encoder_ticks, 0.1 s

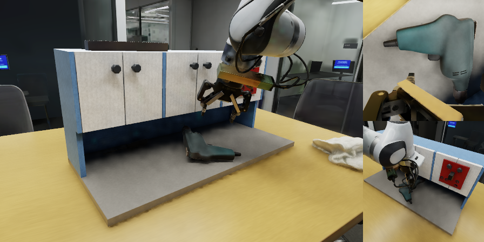R joints 8 10 3 -129 6 155 33, 593 123 147, 25 12 -96, 44 87 22, 87. Camera 43 545 360, 83 -46 -31, -47 -88 3
2136,2167,2087,577,2122,3817,2425,87

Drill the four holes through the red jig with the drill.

2210,2227,2041,624,1967,3812,2554,88
